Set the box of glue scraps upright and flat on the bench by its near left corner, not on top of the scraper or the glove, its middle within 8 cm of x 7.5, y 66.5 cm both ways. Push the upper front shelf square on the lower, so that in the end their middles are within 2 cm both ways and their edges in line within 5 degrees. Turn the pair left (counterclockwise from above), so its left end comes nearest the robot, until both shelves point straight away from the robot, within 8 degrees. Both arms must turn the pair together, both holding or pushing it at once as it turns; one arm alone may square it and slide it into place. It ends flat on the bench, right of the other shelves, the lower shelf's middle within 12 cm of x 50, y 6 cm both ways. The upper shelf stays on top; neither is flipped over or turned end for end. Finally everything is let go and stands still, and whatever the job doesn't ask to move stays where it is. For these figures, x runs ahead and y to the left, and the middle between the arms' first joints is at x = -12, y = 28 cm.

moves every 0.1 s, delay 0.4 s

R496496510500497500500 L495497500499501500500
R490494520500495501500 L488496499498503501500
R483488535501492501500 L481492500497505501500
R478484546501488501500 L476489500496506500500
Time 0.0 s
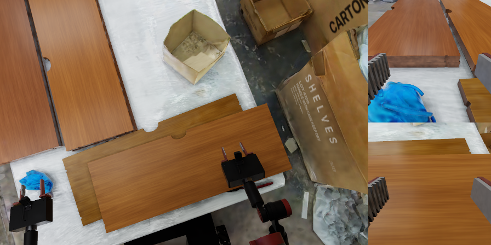C581 R548763270481561577596497527070e594744157 L347760235475534590596498528071e382751100

R477482552501487502500 L471484501495508501500
R475482555501487502500 L467482502494509501500
R475483555501486501500 L467482502494510501500
R475485555501486501500 L466481501494510502500e422425498
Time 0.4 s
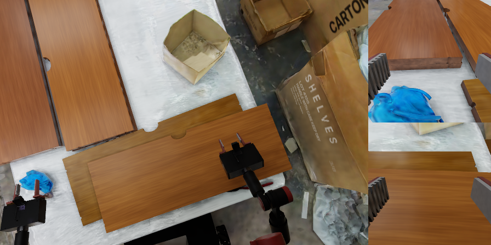C581 R544759282473561575593497536070e595749174 L342757235480537591597498522071e366748099

R475486555501487502500 L466481501494510501500
R474487555501487502500 L467482502494510501500
R473489555501487502500 L469483502494510500500
R473490555500487502500 L472486502493509500500
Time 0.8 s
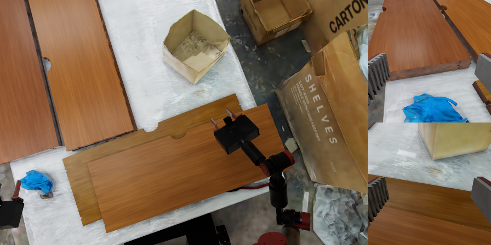C581 R534753305458560568584498554070e593750205 L327749236492544589600499509071e332729099

R484493532500492502500 L483490502496506499500
R485494529500493502500 L487487503498505498500
R479497543500489501500 L481487501496505499500
R481495537501492501500 L485488502497504499500
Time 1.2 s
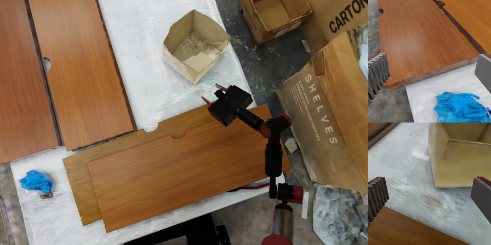C581 R524749329444559558571498570070e585744229 L313742236504552585600502495071e313700101

R486495525500495501500 L490492502499503500500
R492498512500497501500 L494496501
R497500503 L499498500
R498501501
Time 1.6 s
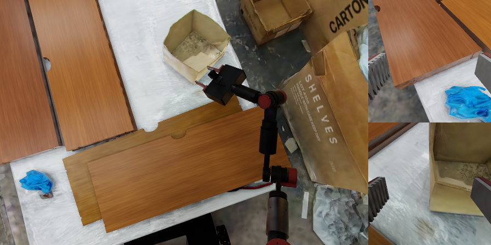C581 R517747344436558550561499579070e577736244 L305738237511557582599500487071e309695106

R498501500
R498501500
hold
hold
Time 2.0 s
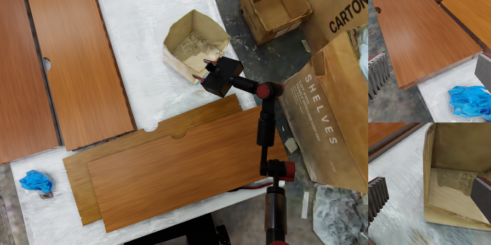C581 R515746349434558548558500581070e574732249 L303736237512557581599500485071e309695107

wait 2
R493506505500500500495
R486512509500499500495
R476518513500498500487
R470523518500498500489
R474520515500499500486
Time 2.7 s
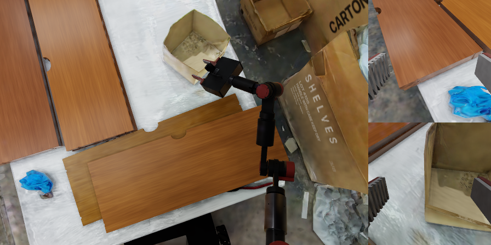C581 R514747349433557547558500582069e573731250 L303736237512557581599500485071e309695107

R479515512500500500489
R483512510500500500487
R485510508500500500490
R492506505500500500460
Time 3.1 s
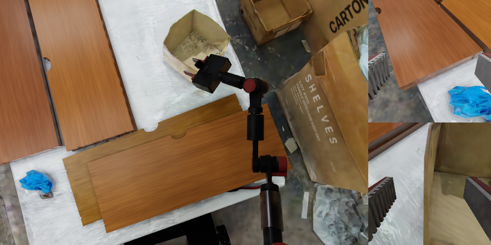C581 R504755355432557546556500583055e566729253 L303736237512557581599500485071e309695107

R498501501499500500460
R500499500500500500470
R500500500500500500482
R500501500500500500494
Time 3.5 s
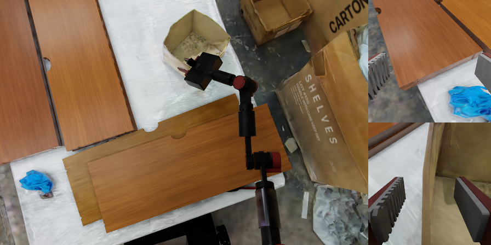C581 R497760359432557546556500583036e560726256 L303736237512557581599500485071e309695107

hold
hold
hold
hold
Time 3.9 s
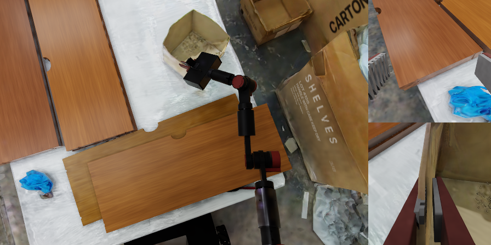C581 R496760360432557545556501583004e559725256 L303736237512557581599500485071e309695107

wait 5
R501488500 L511499506499501500500
R501477500499500501497 L522498511497502500500
R500462499 L537496518496503500500
R499450497 L548495524495504500500
R490458478501497500497 L554494526494505501500
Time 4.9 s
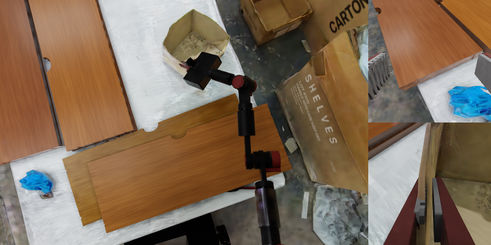C581 R497760359432558545556500583004e559725256 L304736238513557581599500485071e308694108

R482471460501494500497 L556494527494505502500
R478488451500493499497 L556494528494505501500
R476499447500493499497 L556494528494505501500
R475502445499493500497e492526478 L557494527494505501500
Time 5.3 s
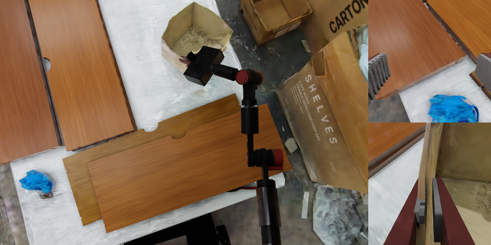C581 R496743357431557545555501583004e560723257 L321734246516562576598497481071e304688119

R475502445499493500497e490523479 L557494527494505501500
R475501446500493500497 L557494527494505501500
R475501446500493500497 L557494527494505501500
R475501446500493500497 L557494527494505501495
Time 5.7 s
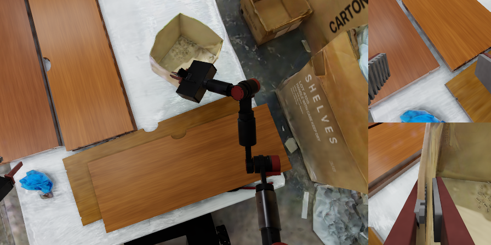C581 R486737336428558538547500588004e561731251 L346731258521570569597495475071e302674142

R475501446500492500497 L558494527494505501495
R475500446500492500497 L558493527494504500500e546469552
R475500446500493500497 L557494527494504500500e549475547
R475500446499493500497 L558494527494505501500
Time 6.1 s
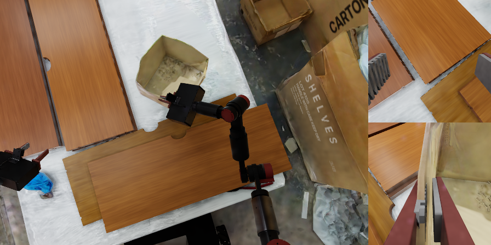C581 R475738313424558530537500593004e557740243 L370729269524576560595494470070e310659168

R476500445499493500497 L558494526494504500500
R477500448500493500497 L556495524494504500500
R478500452500494501497 L553497523494504500500
R484500464500496501497 L540498517496503500500
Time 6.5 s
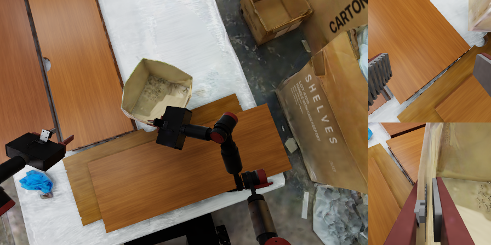C581 R464738289421558521526500596004e553745235 L394726282527581552593492465067e329648190

R489501475500497500497 L528499510497502500500
R495501489 L514500504
R498500497 L504501501
hold
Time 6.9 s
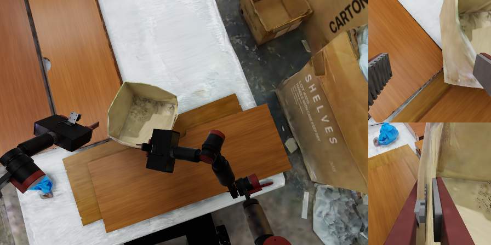C581 R455738268419558514517501599004e549749229 L417723293529585544591489460067e350648205

hold
hold
hold
L502507504500500500493
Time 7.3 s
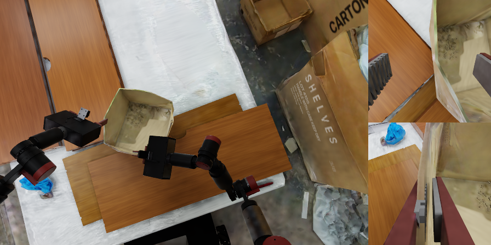C581 R452738263419558512515500599004e547750227 L422723295530586542591488459067e357650209

L505514507500500500493
L508521510500500500490
L510526514500499500492
L509524512500499501487
L508521509500500501489
L507517508500501500489
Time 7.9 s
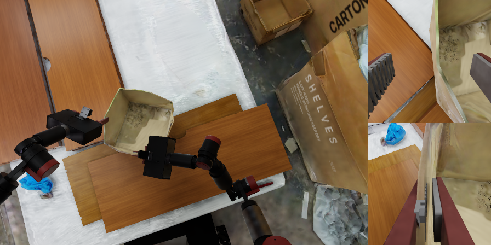C581 R452738263419558512515501599004e547750227 L423727297530586542591488460060e358653210

L505515506500500500491
L503509503500500500460
L501502500499500500460
L500500500500500499470
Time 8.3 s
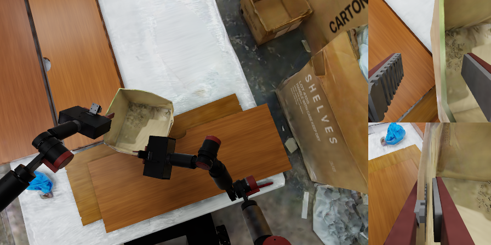C581 R452738263419558512515501599004e547750227 L426736302529586542591489460046e364659214

L501500500500500499482
L500500500500500500494
hold
hold
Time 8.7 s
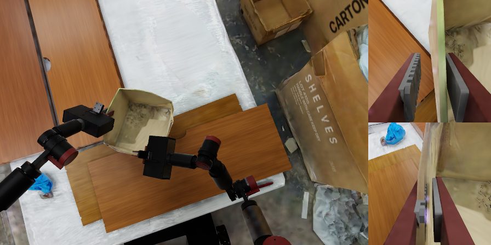C581 R452738263419558512515500599004e547750227 L429739303530586541590488459013e366662215

hold
hold
hold
hold
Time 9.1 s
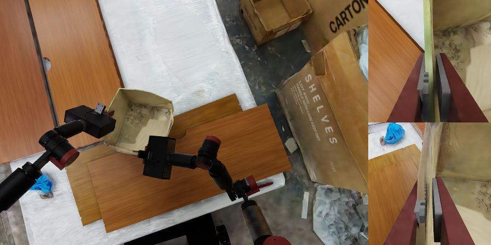C581 R452738263419558512515500599004e547750227 L429739303531586541590488458005e367662215

hold
hold
hold
R501500501500500500539
R500500500500500500539
R500500500500500500530
R500500500500500500518
R500500500500500500505
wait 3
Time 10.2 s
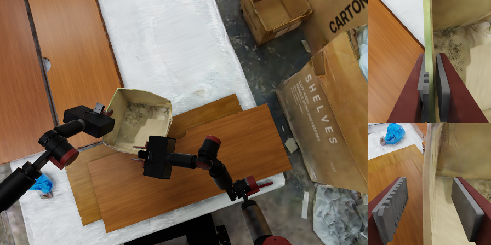C581 R452738263419558512515500599040e547750227 L428740303529586541590489459005e366662215

R510494499
R519487498
R532479497500500500506
R543473495500500500506
R552485499499501495505
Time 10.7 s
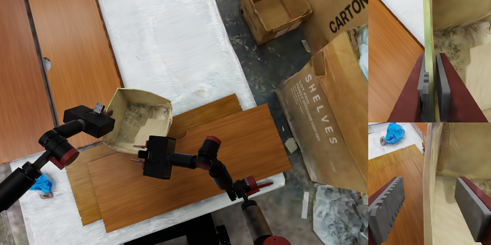C581 R453737263419558512515500599043e548750227 L428740303529586541590489459005e366662215

R558499504497502491500
R560506506497503489500 L489500493500502500496
R559510506497503489500 L479500486500505500496
R559512507497503489500 L464498477500508500496
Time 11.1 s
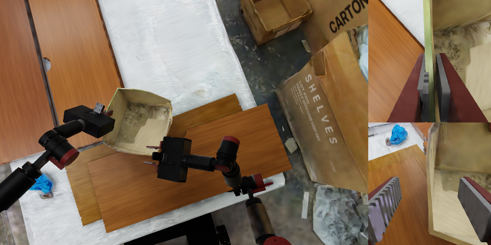C581 R468729261420559512515501599049e553747232 L428740303529586541590489459005e366662215

R559512507497503489500 L453497470500510500496
R560512506497503489506 L448497467500511500496
R560512506497504488506 L447498465500512499496
R559514504497504488500 L446499465499512499496
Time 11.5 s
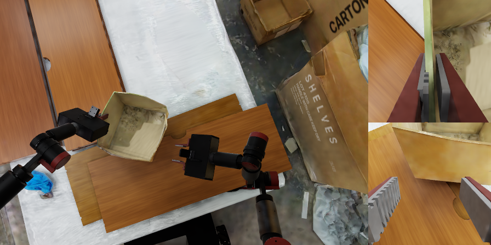C581 R494732264431571512520503598050e565743238 L422740298532586539588489454005e357661212

R559515501496503489500 L446499465499511500496
R559516499496503489500 L449499462500511500496
R559517498497503488500 L451500459500512499496
R559519495496504488505e549488476 L454501456499512499496
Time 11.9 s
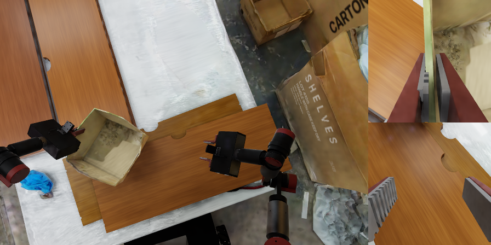C581 R520737266445583511525503597056e580739239 L399739284539586533577489437005e334663200

R558520493496504488505e550486470 L456502453499512499496
R558521490496503488500 L460503450499511500496
R557522489496504489500 L464504448499510500496
R556523487496504489500 L467505446500511499496
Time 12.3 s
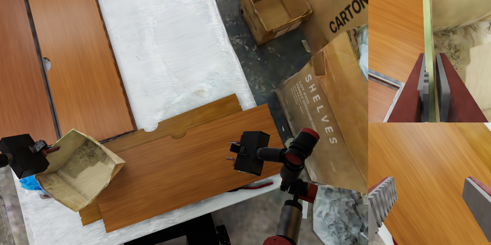C581 R546744265461591509530504595058e597736232 L378738266544586525563489423005e317668184

R555524485496503488500 L470506444500510499496
R555524483496503488506 L475506442500509500496
R555524483497504489506 L477507441500510500496
R554525483497504489500 L479507443500510500496
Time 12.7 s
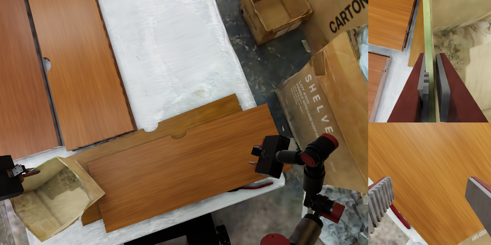C581 R571753261477597504535504594061e615730218 L361740244548586515548489413005e306673166

R554526481495503488500 L481507445499508500496
R551523483496503489500 L487506459499506500496
R549522484497503490500 L491504472500504500496
R536517488497502492500 L495502486
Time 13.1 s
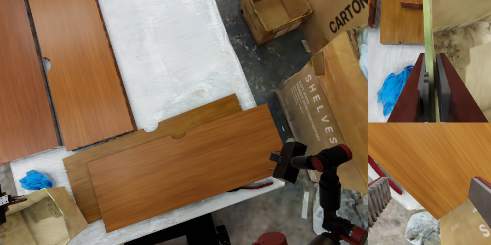C581 R594763254494600500540502592066e626723200 L350743219550586507532489406005e301679145

R523511491498502495500 L499500497
R511505496
R503501499
hold
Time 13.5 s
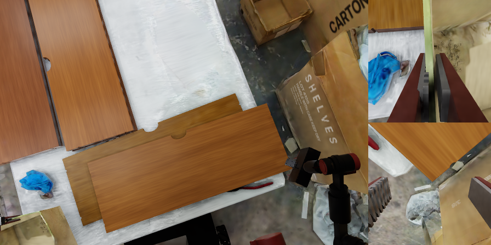C581 R615773248510599495544500590066e631718188 L345745203551586502524488404005e301682132

hold
hold
R499511500 L500511498
R498521501 L501522496
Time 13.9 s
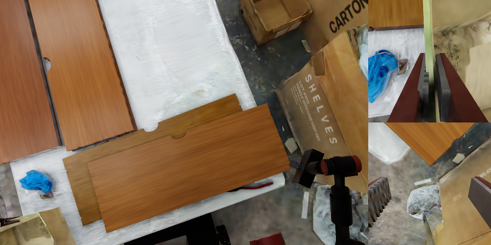C581 R620775246513599494545499589066e631717186 L344745202551586502524488404005e301683131

R497526501 L501527495
R498528501 L501529495
R495525502 L501523496
R492521504 L500517498
R489511506 L500514500
R486503507 L500514499
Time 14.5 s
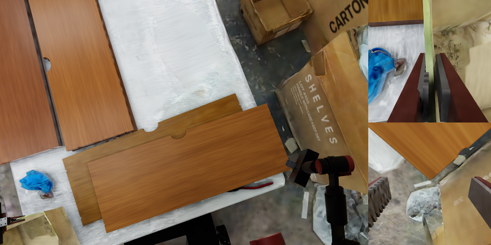C581 R619784246513599494545500589066e629720185 L345754201551586502524489404005e301684131

R483500507500499499500 L500508499
R480498507 L500502499
R477498507 L500501500500501499531
R477498506 L500501500500501499531
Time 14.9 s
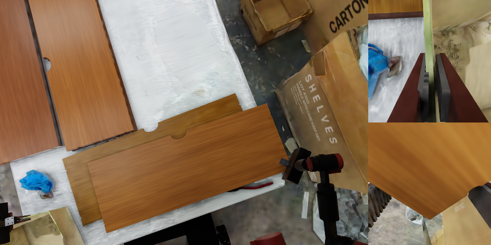C581 R616791249513599494545500589066e626725186 L345762200551586503524488404005e301685130

R478498506 L494491500500500500525
R478497506500498501500 L489481500500500500513
R477498505 L487471510501503502507
R477499505 L486464520501506504505
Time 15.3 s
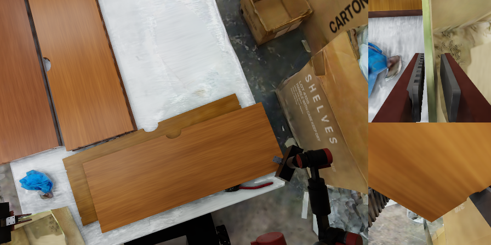C581 R608790251515599493546499589068e623730192 L345763200551586503524488404019e301685130

R477498506 L501476538503510507500
R477498506500498501500 L515491553504514510500
R478499506 L519496556504516511500
R478498505 L519497555504516512500
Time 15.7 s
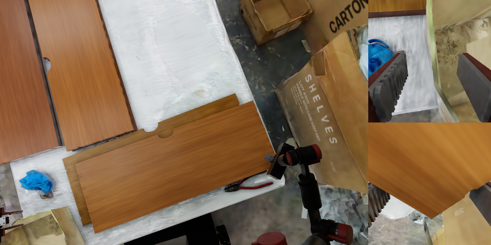C581 R600790253515599493545499589068e619734198 L340754202549587501521488403042e301683134

R477498505500498501500 L518507554504517512500e524477566
R477499505 L517516553504518512500e530482564
R478499505 L513529545504517513505
R480498505 L510542538504517513505
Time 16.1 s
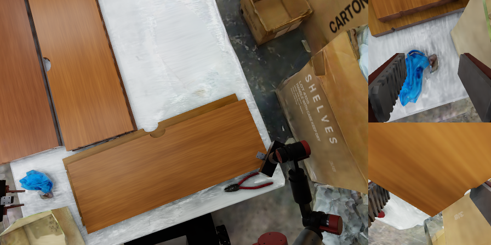C581 R591789255515599493545499590069e613738204 L345749224535594497503496400042e304676158

R494490500 L507546531503516511500
R507483496 L505545527502514510500
R496478491502505501493 L504534519502510507500
R481476486503511502493 L503523512501507505500
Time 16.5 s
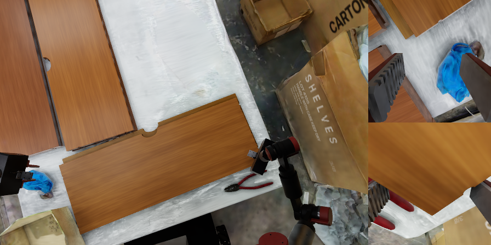C581 R582789257515599493544500590069e608741209 L351758246515599498478501403046e316671183

R465488478504518504478 L501512505500503502500
R453499472506524506480 L501504500
R450502468506525506470
R450502468506526506477
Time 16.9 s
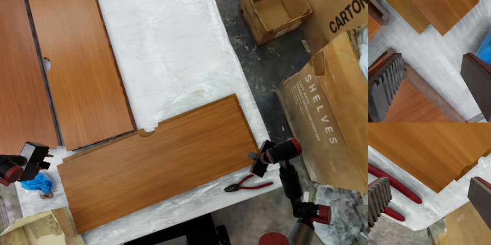C581 R579781255512599495548498588064e606743210 L353775256502600500461500408047e325676195

R452502470505524506472
R455502472505523506481e468514477
R467502479504517504482e479508482
R478501486502510502489
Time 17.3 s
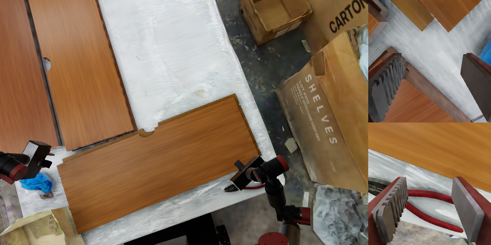C581 R559779243503600502577496564033e593751205 L353776257500600500459500409047e326677197

R489500493501505501500
R498500499
hold
hold
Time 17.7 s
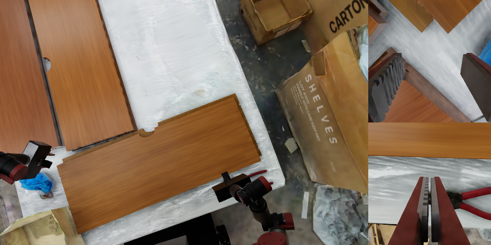C581 R543780233498600508593499537001e580757196 L353777257500600500459500409047e326677197

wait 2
R504502502 L501505499
R509504505 L501511497
R510504506 L501513496
R510504505500500501500 L502513497
R506512503 L501516498
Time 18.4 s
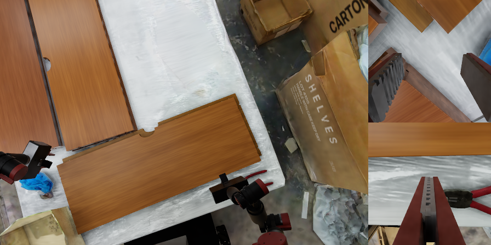C581 R542780232498600509594499535000e579758195 L353777257501600500459500409047e326678197

R502519501 L500520499
R500522499 L500522500500500501500
R500523499 L500523500
R500520500 L502521499
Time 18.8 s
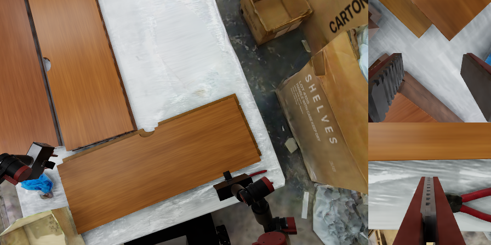C581 R545783234497600509594500535000e583756192 L354782256501600500459500409047e327681197

R499515502 L503518498
R499513504 L504514497
R498511505 L506511497
R499506503 L504506499
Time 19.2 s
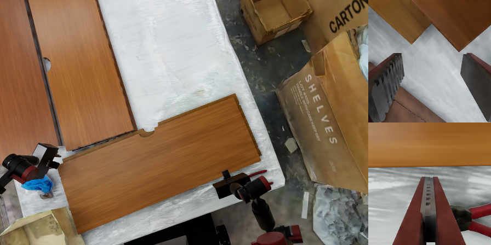C581 R545792235496600509594500535000e587755184 L353792256500600500459500409047e328685198

hold
hold
hold
hold
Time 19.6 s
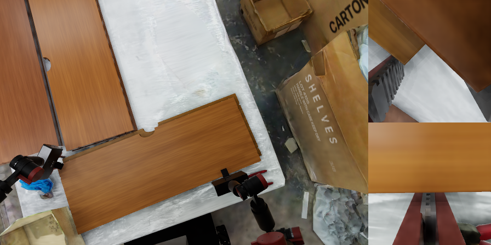C581 R545797236497600509594500535000e588755182 L355797255500600500459500409047e329688199

R499500504 L506499501501499500500
R498499510 L513499501
R498499514 L516499501
R498499515 L518499501
R498498513 L515499501
R497497513e499501507 L511499496500498499500
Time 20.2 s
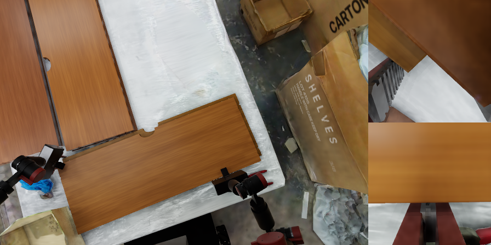C581 R545797237497600509594500535000e587755183 L356798255499600501460500408047e330689199

R506499511 L510499490500497499500
R510500509501501501500 L511499488500497499500
R507499508 L509500491
R507499508500502500500 L509500491500498499500
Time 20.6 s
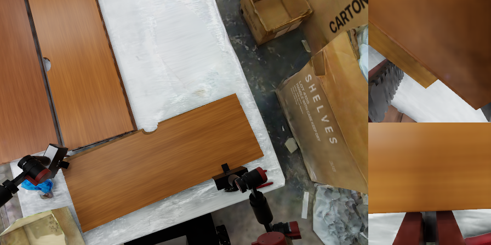C581 R546797242498600508594499534000e586756187 L360797256498600501461500408048e332688201

R510500510 L509499490500497500500
R511499512501502501500 L510499488499497500500
R507499509 L508500491
R507499510 L508500492500499499500
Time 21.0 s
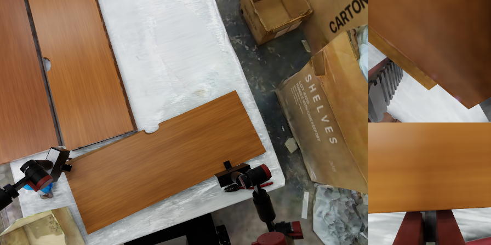C581 R549797244497600507594500534000e588755188 L364797252498600502465501406049e331687200

R510499511 L510499489500497499500
R511499512501502500500 L511500487499497499500
R509499512 L510500489500498500500
R509500512500502501500 L511499490500498500500
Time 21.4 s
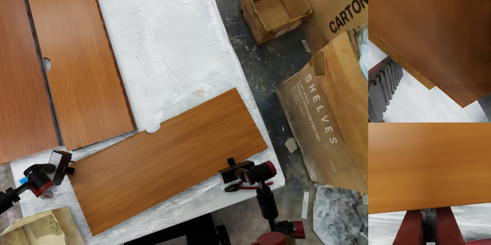C581 R552797247496600507594501533000e590754190 L367796249498600502469501405049e330686200

R509500513 L511499489499497499500
R509499513 L511499489500497499500
R505499509 L509500492
R505499510501502500500 L509500492499499500500
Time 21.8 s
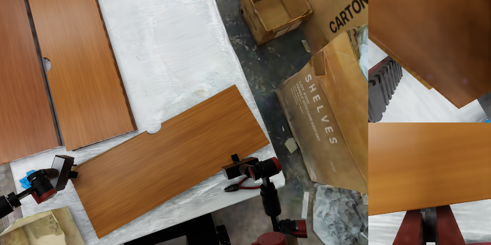C581 R557797251496600507595501531000e591754192 L371796244498600502474501403050e329686199

R507499512 L510500490499497500500
R508499514 L512499489500497499500
R506499512501501501500 L510500491500498499500
R506499513 L510500492500498499500
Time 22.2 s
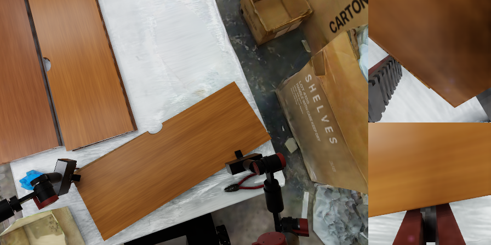C581 R560797255496600506595502530000e593753195 L374796240498600502478501402050e329686199

R507499515500501501500 L512499491500497499500
R507499516 L513499489499496499500
R505499513501502500500 L511500491
R504499513 L510500492500498500500
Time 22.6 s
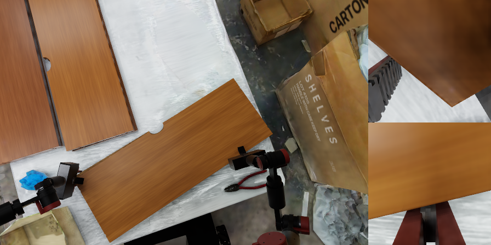C581 R564797259496600506596502529000e593752197 L378795237498600502483501402051e330686199

R506499514 L511499491500497500500
R506499514501501501500 L511499491500497499500
R505499515 L512499492500497499500
R505499517500501501500 L512500491500497499500
